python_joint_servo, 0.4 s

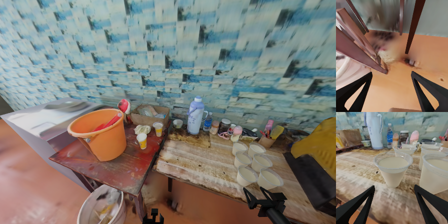R joints 47 -25 -18 126 -30 -6 0, 384 -395 55, 97 2 -22, 2 -100 0, 88. L joints -26 5 -14 -85 2 8 -18, 376 162 -301, 79 10 -61, 1 -99 -14, 90. Torso joints -391. Base. Camera 148 60 657, 88 0 -48, 0 -100 0
right.servo_j([0.820, -0.436, -0.318, 2.203, -0.526, -0.103, 0.003])
right.gripper.move(0.088)
left.servo_j([-0.451, 0.079, -0.237, -1.492, 0.028, 0.138, -0.317])
left.gripper.move(0.090)
torso.move(-0.391)
base.move(0.000, 0.000, 0.000)

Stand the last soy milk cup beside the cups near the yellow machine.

right.servo_j([0.903, -0.346, -0.405, 2.290, -0.505, -0.125, 0.082])
right.gripper.move(0.090)
base.move(0.000, 0.000, -0.001)
